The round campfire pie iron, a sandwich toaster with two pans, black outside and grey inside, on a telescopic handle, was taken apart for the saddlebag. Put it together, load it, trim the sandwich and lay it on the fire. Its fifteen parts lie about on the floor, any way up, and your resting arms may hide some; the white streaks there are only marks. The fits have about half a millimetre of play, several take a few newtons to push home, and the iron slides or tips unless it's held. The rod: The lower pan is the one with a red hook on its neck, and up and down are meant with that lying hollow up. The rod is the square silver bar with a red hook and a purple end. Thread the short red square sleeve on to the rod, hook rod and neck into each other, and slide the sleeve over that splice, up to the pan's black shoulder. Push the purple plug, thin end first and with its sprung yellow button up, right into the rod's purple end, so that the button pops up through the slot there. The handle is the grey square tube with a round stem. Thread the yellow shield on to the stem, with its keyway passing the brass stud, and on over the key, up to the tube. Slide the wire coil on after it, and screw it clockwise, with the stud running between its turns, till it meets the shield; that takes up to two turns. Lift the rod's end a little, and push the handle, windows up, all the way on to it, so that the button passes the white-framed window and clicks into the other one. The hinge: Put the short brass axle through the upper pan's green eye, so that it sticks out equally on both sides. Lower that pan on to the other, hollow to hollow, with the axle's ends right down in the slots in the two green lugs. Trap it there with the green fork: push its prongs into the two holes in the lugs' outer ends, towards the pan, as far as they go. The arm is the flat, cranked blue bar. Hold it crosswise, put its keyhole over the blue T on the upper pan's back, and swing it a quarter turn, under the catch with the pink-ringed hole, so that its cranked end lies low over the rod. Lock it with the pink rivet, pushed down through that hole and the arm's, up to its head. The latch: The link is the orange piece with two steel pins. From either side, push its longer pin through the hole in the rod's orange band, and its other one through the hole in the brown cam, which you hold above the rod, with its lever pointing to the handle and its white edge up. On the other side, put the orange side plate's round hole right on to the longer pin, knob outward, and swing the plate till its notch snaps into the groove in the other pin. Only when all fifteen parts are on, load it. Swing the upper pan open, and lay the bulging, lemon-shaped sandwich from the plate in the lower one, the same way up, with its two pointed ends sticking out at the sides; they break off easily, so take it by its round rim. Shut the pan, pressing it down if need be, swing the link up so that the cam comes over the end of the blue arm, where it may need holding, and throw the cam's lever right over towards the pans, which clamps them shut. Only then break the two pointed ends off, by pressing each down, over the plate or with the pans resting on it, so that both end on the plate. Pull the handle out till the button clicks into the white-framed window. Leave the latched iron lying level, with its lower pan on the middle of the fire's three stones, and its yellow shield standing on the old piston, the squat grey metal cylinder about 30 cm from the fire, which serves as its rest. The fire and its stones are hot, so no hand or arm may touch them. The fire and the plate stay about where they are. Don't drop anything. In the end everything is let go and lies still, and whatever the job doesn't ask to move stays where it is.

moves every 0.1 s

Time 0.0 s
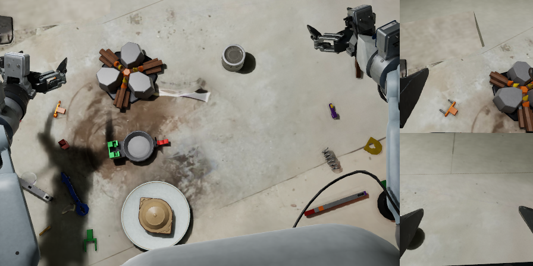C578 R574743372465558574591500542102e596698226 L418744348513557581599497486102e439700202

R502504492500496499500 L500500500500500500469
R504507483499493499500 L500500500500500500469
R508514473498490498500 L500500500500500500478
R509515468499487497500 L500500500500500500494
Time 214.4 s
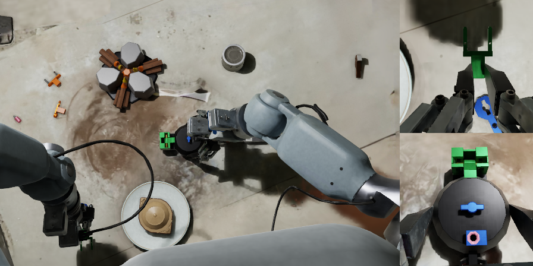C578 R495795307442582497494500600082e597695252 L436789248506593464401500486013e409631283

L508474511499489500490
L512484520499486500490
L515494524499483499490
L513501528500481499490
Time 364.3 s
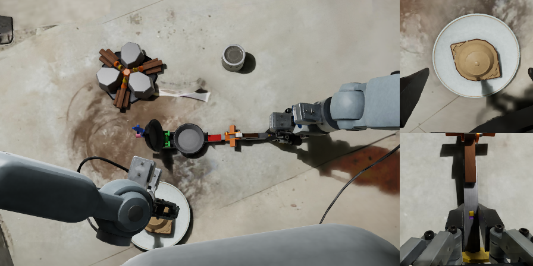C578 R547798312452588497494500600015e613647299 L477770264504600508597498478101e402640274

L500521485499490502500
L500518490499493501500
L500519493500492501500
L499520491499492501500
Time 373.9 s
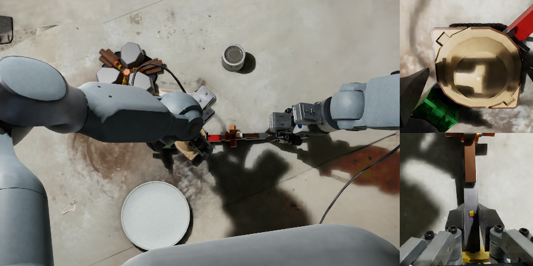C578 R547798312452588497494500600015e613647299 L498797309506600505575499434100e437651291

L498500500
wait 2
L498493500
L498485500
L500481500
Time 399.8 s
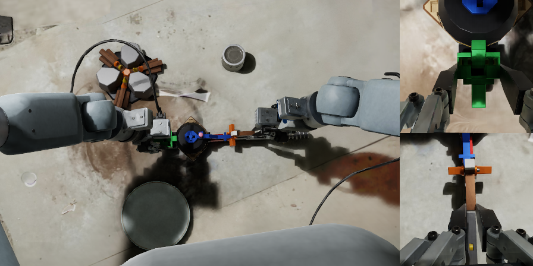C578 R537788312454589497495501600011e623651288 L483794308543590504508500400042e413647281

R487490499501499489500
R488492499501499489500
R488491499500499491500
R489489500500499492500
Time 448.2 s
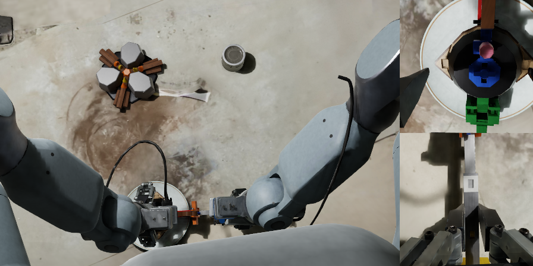C578 R524792262481598499494500600015e581652310 L479789261516598511508510401101e421644287

L501510492506499500500
L501508498504500500500
L500506498
L500505501
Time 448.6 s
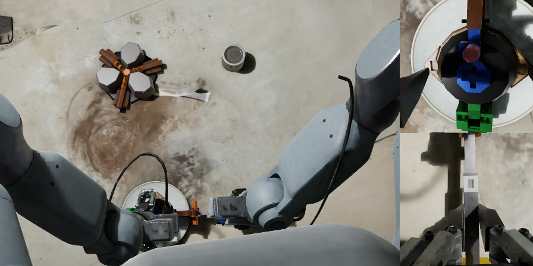C578 R524792262481598499494500600015e581652310 L479792259516597516509515401101e421650285

L501506501
L501503501
L501499500
L501495500497500499500
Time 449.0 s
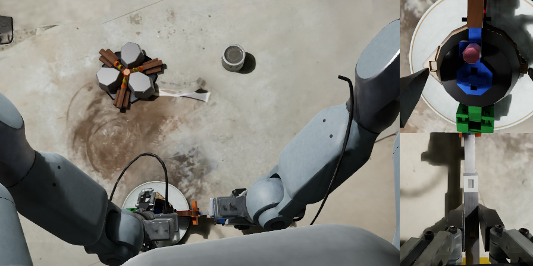C578 R524792262481598499494500600015e581652310 L479793259516598515508514401101e422650285

L501492501494500499500
L500497504491500499500
L500503504489500499500
L500506509495500500500
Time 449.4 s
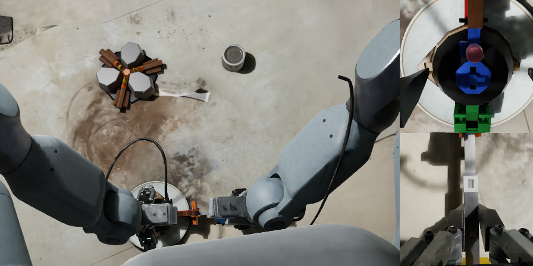C578 R524792262481598499494500600015e581652310 L479793259517599503508501400101e422645287

L501506508
L501505500e496506496
L501505498e495507495
L500503499
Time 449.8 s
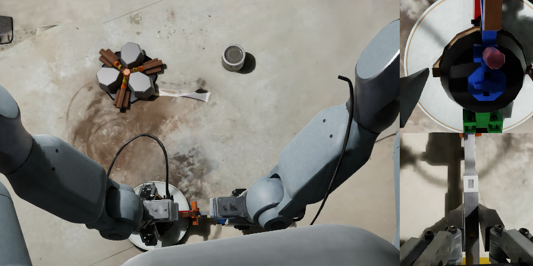C578 R524792262481598499494500600015e581652310 L479795260517598503508501400101e422646287

hold
L499495500
L498489499
L497482498
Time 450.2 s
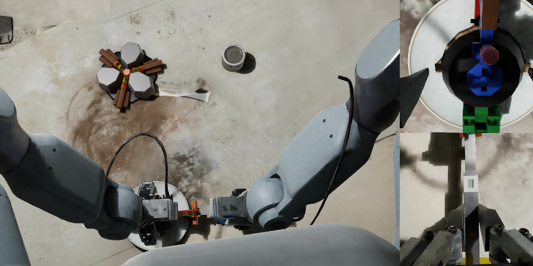C578 R524792262481598499494500600015e581652310 L479792260517599503508501400101e421645287

L497479496
L498486497
L500494497
L499499498
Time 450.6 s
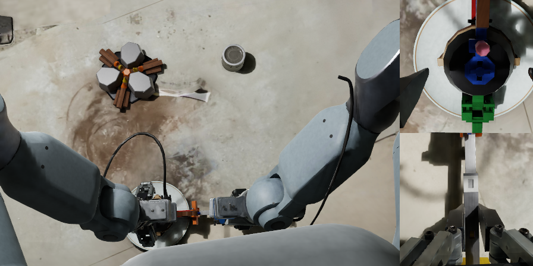C578 R524792262481598499494500600015e581652310 L479788260517598503508501400101e419641287

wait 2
L489499499500500502500
L479498498499500504500
L473497498499500505500
L472497499500500505500
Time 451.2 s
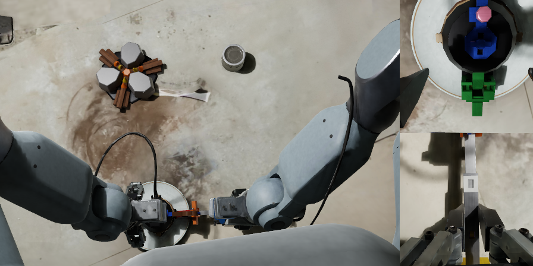C578 R524792262481598499494500600015e581652310 L470787259512599502508501400101e417639287

L483498498500500503500
L486498498500500503463
L484498499500500503463e503493504
L485499499500500503474e504493504
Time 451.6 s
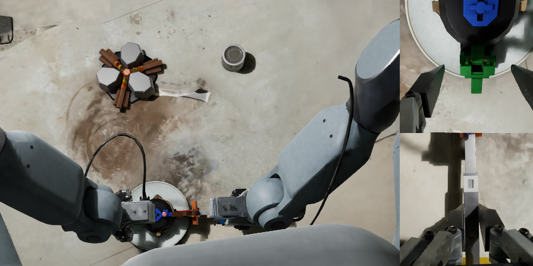C578 R524792262481598499494500600015e581652310 L463787258507600502508501400068e416637287

L494504499500501501492
L499508498
L499507499
L501506500
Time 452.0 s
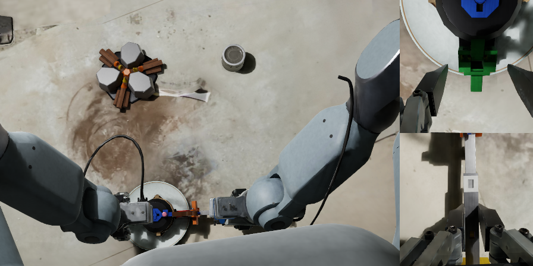C578 R524792262481598499494500600015e581652310 L462789258506600502508501400065e417638287

L502507500
L502506500
L502506501
L503507501
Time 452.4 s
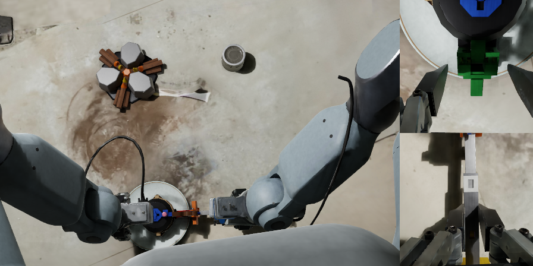C578 R524792262481598499494500600015e581652310 L462792258506600502508501400065e418640287

L503506501
L502503501500500500460
L502501501500500500460
L502500500500500500460
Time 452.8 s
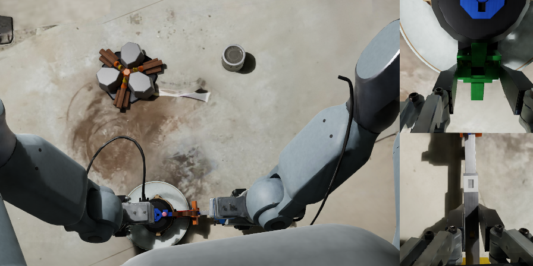C578 R524792262481598499494500600015e581652310 L462793258506600502508501400042e419641287

L501500500500500500460
L501500500500500500460
L501500500500500500460
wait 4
R499491500 L501491500
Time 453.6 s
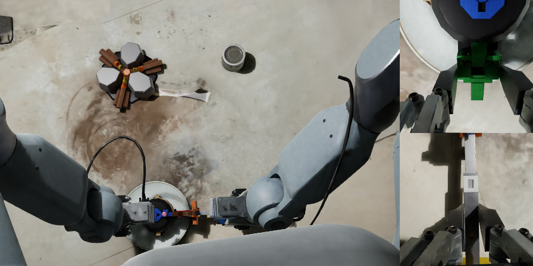C578 R524791262481598499494500600015e581652310 L462793258506600502508501400042e419640287

R499483500 L501482500
R498478500 L500477500
R498477500 L500477499
R498479508500499501490 L499478506
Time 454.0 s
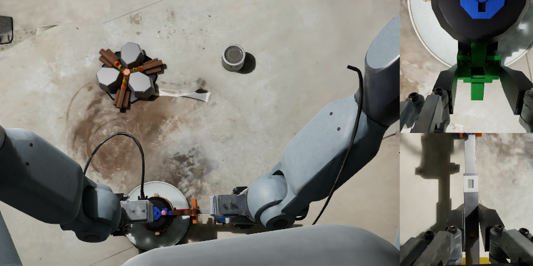C578 R524784263481598499494500600015e583647312 L462786259506600502508501400042e417635288

R497480515 L499478513
R497486527501498500490 L498484525500499500490e505474507
R497493534e495475508 L498490530500498501490e509478508
R498497535 L499494532
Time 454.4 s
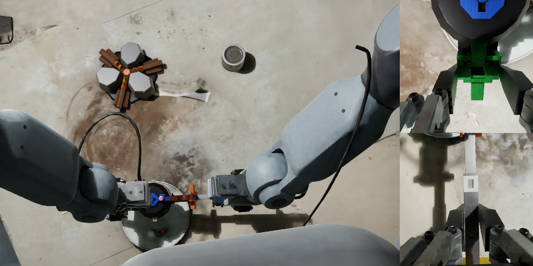C578 R522779271481598498492501600015e583638314 L461780266505600501509500400042e418626290

R499497536501499501490 L499494533
R499497536 L499494534500499500490
R499497537 L499494535
R499498538501499500490 L499494536501499500490
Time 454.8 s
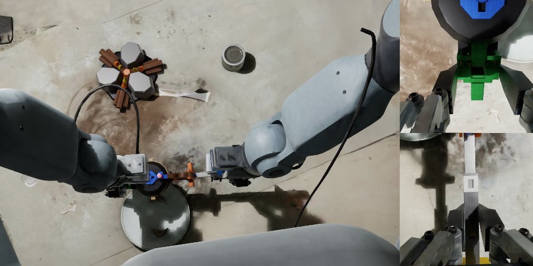C578 R521777285480598498491501600015e583631316 L459778279504600501510500401042e419620291

R499498538 L499494535501498501490
R500498538 L500494536
R500498537501499500490 L499494535
R499497538 L498494536500499500490
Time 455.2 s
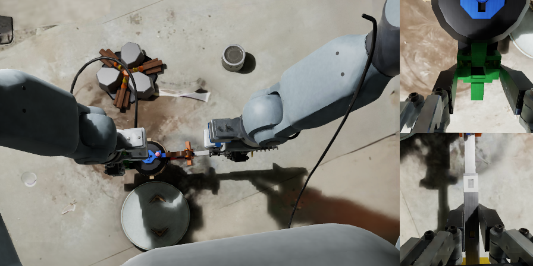C578 R519776299479598496489501599015e581626317 L458776292503600500512500401042e422616293

R500498538 L499494536
R500498539502499501490 L499494537501499501490
R499498539e503498500 L499494536501498501490
R500497538e503499499 L499493536e499498499
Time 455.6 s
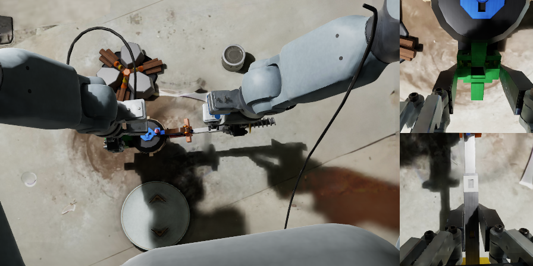C578 R518775314478598497487500599015e581623317 L457774305502600500514500401042e424614294

R499497537500500500490 L498493536e497499499
R499497539 L498494536501498500490
R499497539501499500490 L498494536
R500498535e500503500 L499494533501499501490
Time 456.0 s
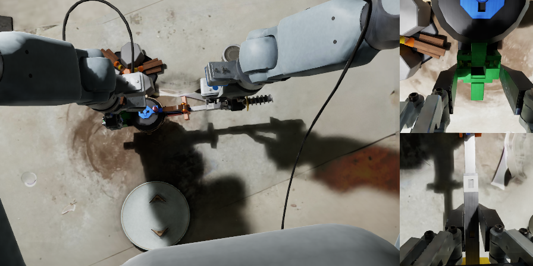C578 R516774327478597495485501599015e579623318 L455772318501600500516500401042e425614294

R500498530501500501490e502505499 L499494529
R500498526 L499495526e499503500
R500499521 L499496521e496504498
R499500516 L499497513500498500490
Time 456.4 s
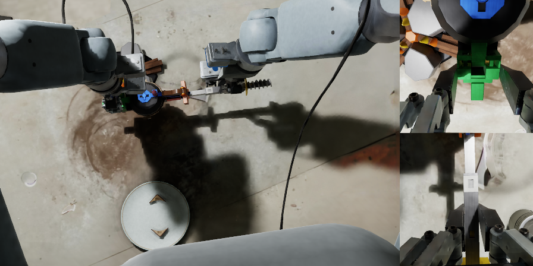C578 R515773336477597496486501599015e579624318 L455770326500600500516500401042e426615295

R500500512501499500490 L499497510
R501500511e504506499 L500498510
R501500510e505507498 L500498510
R501500509 L500498509e496503498
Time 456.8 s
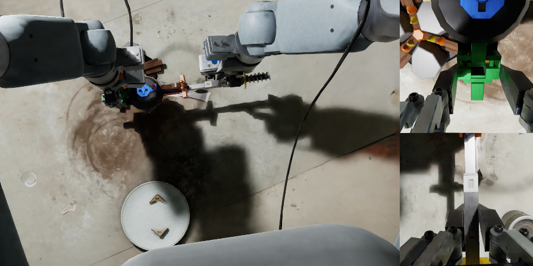C578 R515773339477597496484500599015e579626318 L454770329500600500517500401042e427615295

R501500509 L500497509e495503498
R501500510 L500498508
R500500508 L499498507
R501500505 L500498505
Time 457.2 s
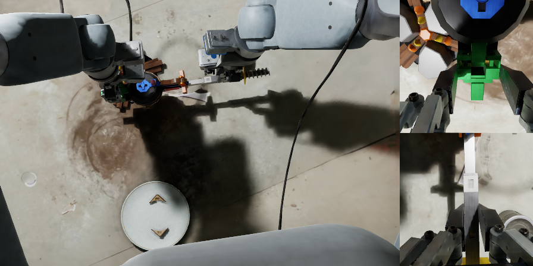C578 R514772342476597496485500599015e578626318 L454770332500600500517500402042e426616295

R502501502 L501498503
R502501501 L501499502
R502501501 L501499501
L501498501
L501498501
L500498502
L500498501
L501498501
L500498501
L500498501
L500498501
L500498501
R503500501500500501504 L500498501
R506500501
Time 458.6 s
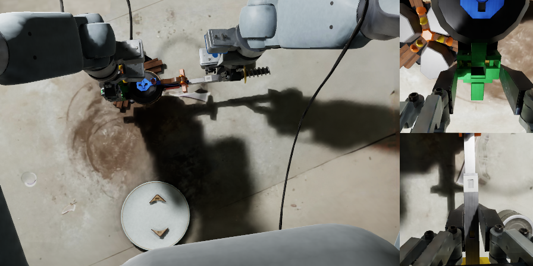C578 R515772343476597496485500599015e579626317 L454769332500600500517500401042e426616295

R509500501
R511501500500499498500
R514500501
R514499501499501499500
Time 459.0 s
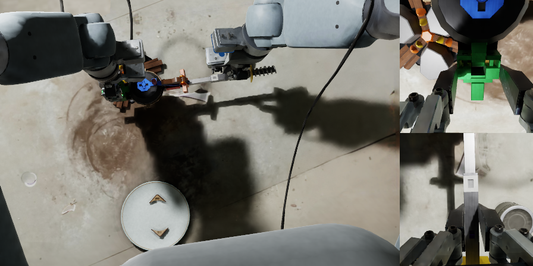C578 R519772343477597496484500599015e580626317 L454769332500600500517500401042e426616295

R514499501499501501500e515501496
R513500501e515502496
R506500500
R504500499
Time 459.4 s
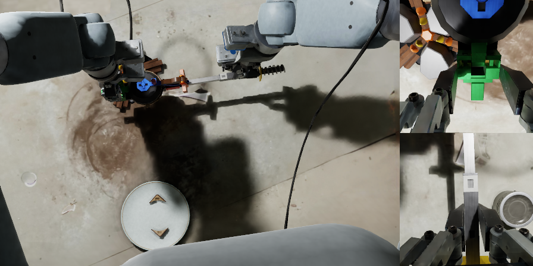C578 R524772344477597496485500599015e585626316 L454769332500600500517500401042e426616295

R505499499500499500500
R506499499
R506499499
R506499499500501500500
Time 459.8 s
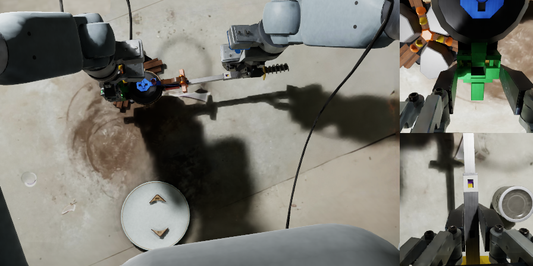C578 R527772345477597497485500599015e586625316 L454769332500600500517500401042e426616295

R505500499500501501500
R503500498499499502500
R502500498499498500500
hold
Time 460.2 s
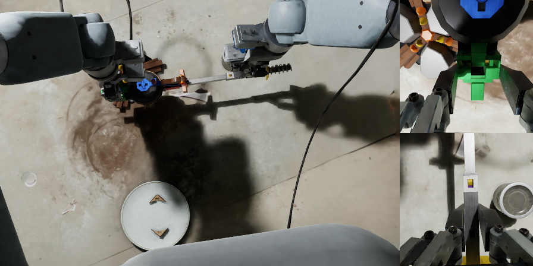C578 R528772345476597496484500599015e588625316 L454769332500600500517500401042e426616295

hold
R500499500500501500500
hold
hold
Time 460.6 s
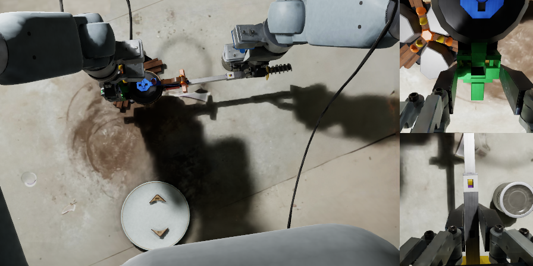C578 R528772345476597496485500599015e587625316 L454769332500600500517500401042e426616295

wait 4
R499500499
R498500499
R497500500
R497500500500499500500
R497500499
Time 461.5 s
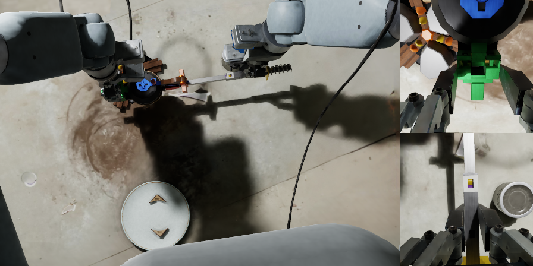C578 R528772345477597496485500599015e587625316 L454769332500600500517500401042e426616295

R497500499500501500500
R498500499
R498500499500499501500
R498500499
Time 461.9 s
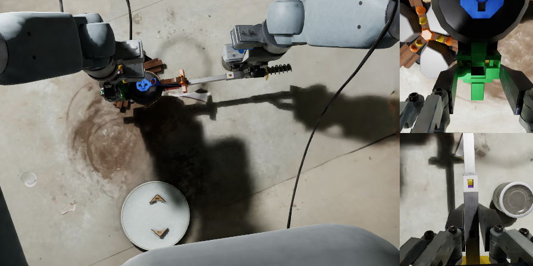C578 R528772345477597497485500599015e587625316 L454769332500600500517500401042e426616295

R498500499
R498500499
R498500499
R498500499
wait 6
R494503507 L495503508
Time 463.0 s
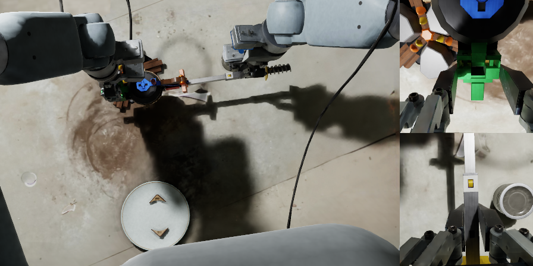C578 R527772345476597496484500599015e586626316 L454769332500600500517500401042e426617295

R488506514 L489505515
R483507523 L482507524
R481508527 L479509527
R480509529 L478509529
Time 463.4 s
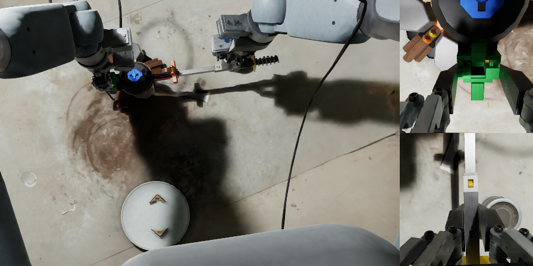C578 R521775351476597495484501599015e579630317 L448772339500600499517499401042e427620295

R482508528 L479508527
R489505520 L486505519e498515498
R492505516e492517497 L490505516e498515498
R493506515e492519496 L492506513
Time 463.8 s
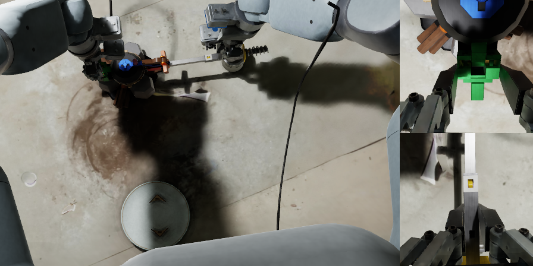C578 R514778359476597496484500599015e571638316 L441775347500600500517500401042e427627295

R492505513 L490505512
R496505510 L495504509
R499506506 L498505505
R501507503 L499507503
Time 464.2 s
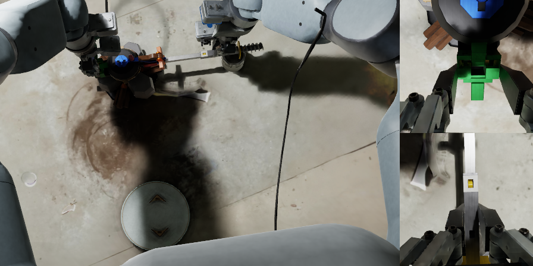C578 R512781362476597496484500599015e568643315 L439777350500600500517500402042e428630295

R501506503 L499507502
R501506503 L499507501e498511497
R501507502500500499500 L500507501e497512497
R501507501e500513495 L500508500
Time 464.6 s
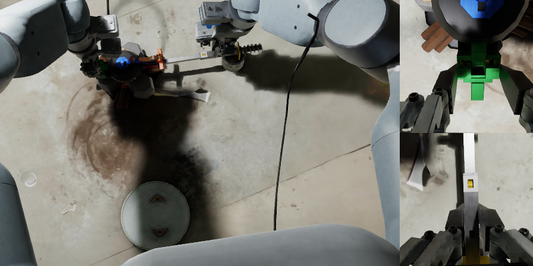C578 R512783362477597496484500599015e566645314 L439780350500600500517500401042e428634294

R501507502e502513495 L499507501
R500504501 L499504501
R502501502 L501501502
R501500502 L502500502
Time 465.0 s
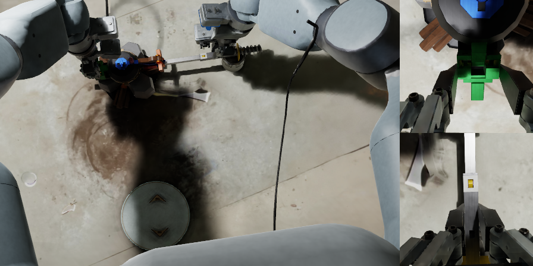C578 R512785362477597496484501599015e567648313 L438781350500600500517500402042e428635294

R501500502 L502500501
hold
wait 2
R501501500500500500490 L501501500
R501502500 L501502500
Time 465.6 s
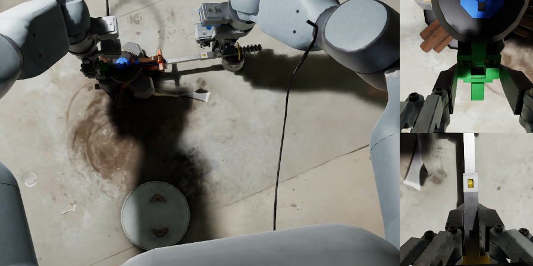C578 R512785362477597496484500599015e567649313 L438781350500600500517500401042e429636294

R500501500500500500522 L501502501500500501521
R500500500500500500522 L500500501500500501521
R500500500500500500518 L500501500500500501518
R500500501500500500505 L498501499500500500505
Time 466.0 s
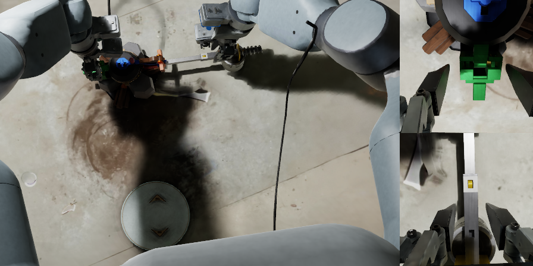C578 R512785362477597496484501599035e567649313 L439781351500600500517500401061e429636294

L498502498
L498502498
L497502498
R500493499 L497494498
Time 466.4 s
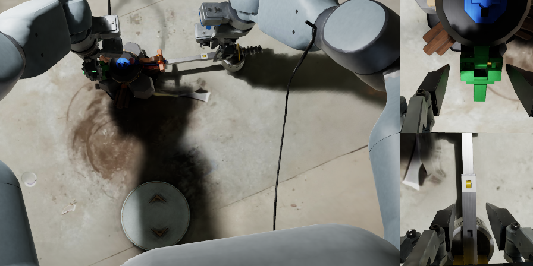C578 R512785362477597496484501599035e567648313 L439781351500600501517501401061e429635294

R500484499 L497486497
R501478501 L497481498
R500478501 L498481496
R505477497e522484502 L495480493
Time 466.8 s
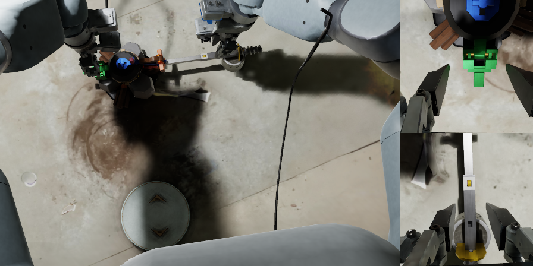C578 R513777362477597496484500599036e572641315 L439773351500600501517501401061e425628293

R510475495e528481501 L491479491
R515472493 L485476487e478477492
R518471491 L483474483e475474489
R518476492 L487478484
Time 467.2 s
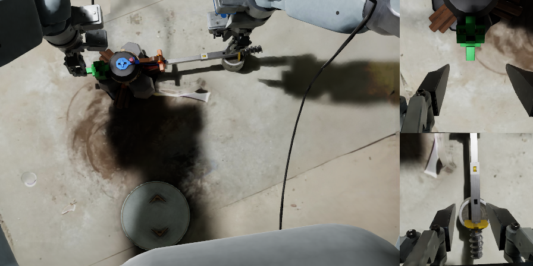C578 R520766361476597496485500599036e583633316 L434762347500600501517501402061e418618290

R515482493 L491483487
R507491495 L493492491
R504497498 L495499494
R502500499 L498502495
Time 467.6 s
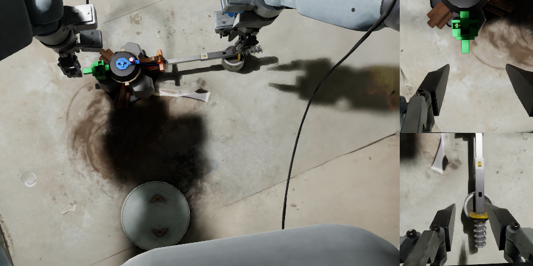C578 R522763359476597495484501599036e588629315 L433758345500600501517501401061e415614289

R503500500 L497502496
R503500501 L496502497
R503500501 L496502497
R502500501 L496502497
R502500501 L496502497
R503500501 L496502497
